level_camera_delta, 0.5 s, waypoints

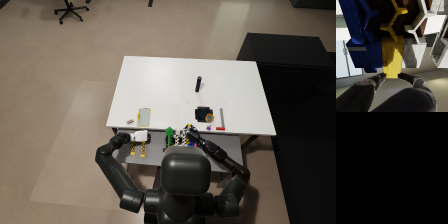R 157 1140 601, -13 17 98, -99 -8 -12, 19, tips -10 89 172, -11 129 185, -17 88 124, -37 96 123, -56 103 119. L -177 1313 590, 5 83 56, 100 -1 -8, 33, tips -10 93 166, -12 151 169, 6 108 114, 22 106 114, 43 109 112. Camera 1281, 1 85 53, 100 -1 0

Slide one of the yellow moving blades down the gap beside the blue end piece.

R501501500500500499510t500500500i500501500r500500500 L500500500500500500504t500500500
